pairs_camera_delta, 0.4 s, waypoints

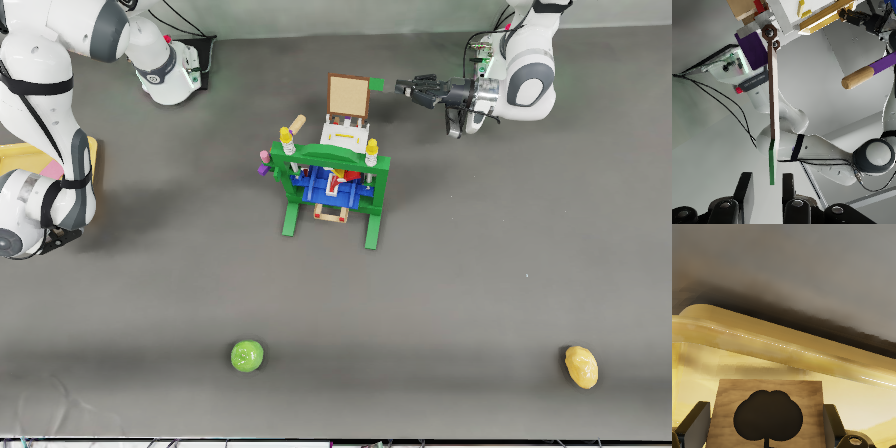R -782 -73 1129, -30 -33 89, -87 47 -13, 72. L 160 -340 996, -98 -15 10, -18 71 -68, 20. Camera 1061, -4 -32 -95

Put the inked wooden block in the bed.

R: position x=+28 y=+1 z=-56 rotation rx=-9.3 ry=+1.0 rz=+6.0 grip=-40 | L: position x=+0 y=+0 z=+0 grip=+1
